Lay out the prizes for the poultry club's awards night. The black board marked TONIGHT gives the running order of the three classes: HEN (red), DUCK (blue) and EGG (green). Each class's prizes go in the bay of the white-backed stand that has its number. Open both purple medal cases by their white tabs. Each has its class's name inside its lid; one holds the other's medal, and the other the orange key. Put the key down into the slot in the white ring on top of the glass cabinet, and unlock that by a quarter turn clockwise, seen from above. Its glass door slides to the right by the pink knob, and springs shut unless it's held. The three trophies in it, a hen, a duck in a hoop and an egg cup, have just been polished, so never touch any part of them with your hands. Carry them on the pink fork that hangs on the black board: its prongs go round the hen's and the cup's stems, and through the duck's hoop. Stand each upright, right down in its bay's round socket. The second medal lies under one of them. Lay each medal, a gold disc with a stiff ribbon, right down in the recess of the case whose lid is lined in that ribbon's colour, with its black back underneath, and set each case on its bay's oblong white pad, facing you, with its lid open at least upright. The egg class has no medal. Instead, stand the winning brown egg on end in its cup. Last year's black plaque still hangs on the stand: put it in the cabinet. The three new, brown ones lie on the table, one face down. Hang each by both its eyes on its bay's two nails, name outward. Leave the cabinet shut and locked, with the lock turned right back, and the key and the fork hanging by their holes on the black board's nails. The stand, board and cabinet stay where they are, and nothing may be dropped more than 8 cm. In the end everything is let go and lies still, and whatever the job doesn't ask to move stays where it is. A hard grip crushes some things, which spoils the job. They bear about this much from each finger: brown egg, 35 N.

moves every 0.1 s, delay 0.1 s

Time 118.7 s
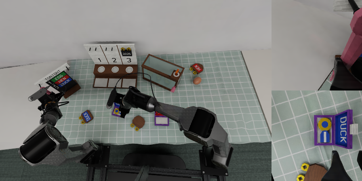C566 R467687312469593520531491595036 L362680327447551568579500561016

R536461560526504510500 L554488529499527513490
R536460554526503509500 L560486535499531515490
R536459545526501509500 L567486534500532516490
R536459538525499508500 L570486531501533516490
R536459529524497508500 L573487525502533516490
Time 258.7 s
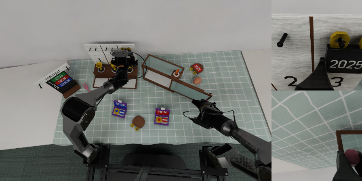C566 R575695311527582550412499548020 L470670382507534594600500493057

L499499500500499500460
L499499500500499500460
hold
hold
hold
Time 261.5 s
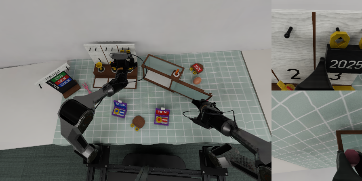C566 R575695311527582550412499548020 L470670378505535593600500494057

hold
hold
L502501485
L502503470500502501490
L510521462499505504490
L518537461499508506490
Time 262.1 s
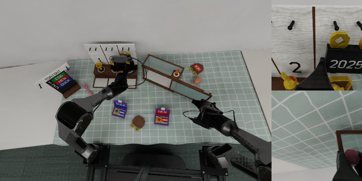C566 R575695311527582550412499548020 L470671372506535593600501493057

L528547461499512507490
L534552461499515506490
L543550466500518503490
L548546471500519500490
L557541477500520495490
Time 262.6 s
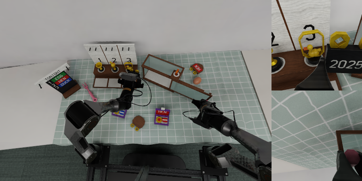C566 R575695311527582550412499548020 L482689356521537590596508474057

L563540479500521492490
L556531493500517493490
L546520506500512494490
L527508510500506496490
L513504507500502498490
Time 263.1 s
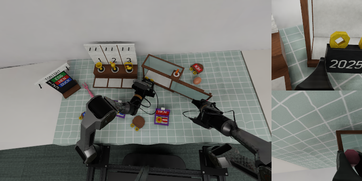C566 R575695311527582550412499548020 L502701350544535583588501452057

L504505503
L501506501
L500506501
L500505501
L500505501
L500505501
L500505501
L500505501
L500504501
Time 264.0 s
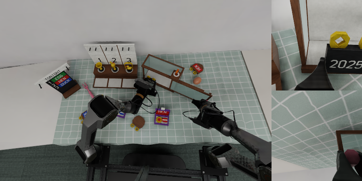C566 R575695311527582550412499548020 L505702351546534582587500451057

L500503501
hold
hold
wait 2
L504500509
L509500517500500499490
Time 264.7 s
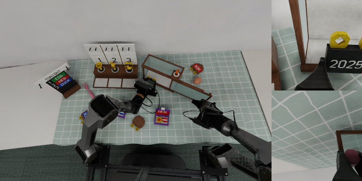C566 R575695311527582550412499548020 L505702352546535582587499451057

L508500515
L507501515
L506501515499500499490
L507501515
L505500511
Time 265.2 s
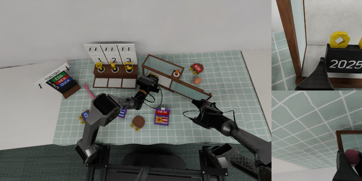C566 R575695311527582550412499548020 L509703358546534582588497452057

L504502509
L504502507
L504503508
L503502506
L501503504
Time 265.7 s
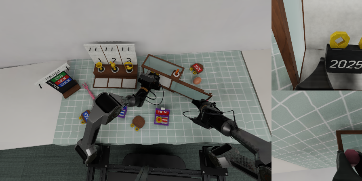C566 R575695311527582550412499548020 L511704361546535582588496452057

L500503502
L499503501
L500502501
L499501502
L499502501
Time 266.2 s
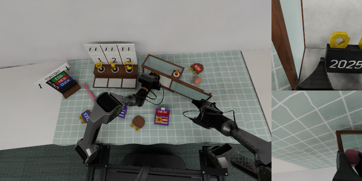C566 R575695311527582550412499548020 L511705362546535582588496452057

hold
hold
hold
hold
hold
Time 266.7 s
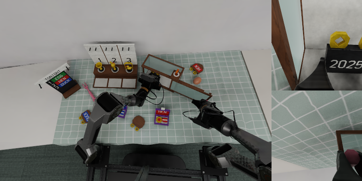C566 R575695311527582550412499548020 L511705362546535582588497452057

hold
hold
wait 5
L500501500500500499520
L500501500500500499520
L500501500500500500516
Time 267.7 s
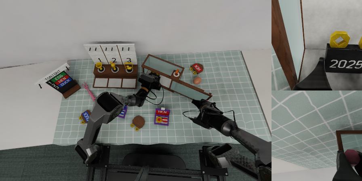C566 R575695311527582550412499548020 L511706362546534582587497452067

L500498500
L500496500
L501496500
L500496500
L500496500
L501496500
L500496500
L500496500
L501496500
L501496500
L500496500
L500496500
L501496500
L500496500
L500496500
L500496500
L501496500
L493490487
L486484473
L481472464500500499500
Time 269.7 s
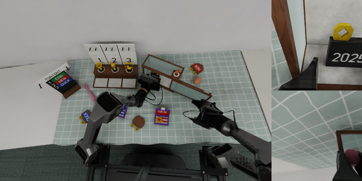C566 R575695311527582550412499548020 L509707360546536581588497452076

L480462462500500498500
L480456474497500497500
L479454486494500498500
R487499507 L477456493490501499500
R475499513 L473458495489501500500
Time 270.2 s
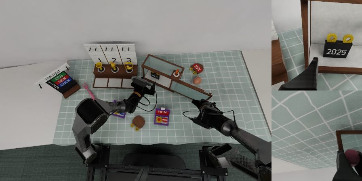C566 R575695311527582550412499548020 L501692349547539579587494451076

R465498519 L470461490489501502500
R462499520 L468463486489502503500
R461498520 L465465481490502505500
R461498520 L463466478490501505500
R460498520 L459468473490500506500
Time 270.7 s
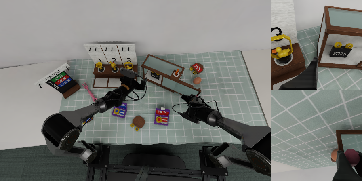C566 R561695319527582550412499548020 L487675346546551572587489452076

R461498520 L457470470491500507500
R461498520 L454473465491499508500
R461498520 L452476461491499509500
R463498519 L450480456491497509500
R465498517500500500490 L449482453491496509500
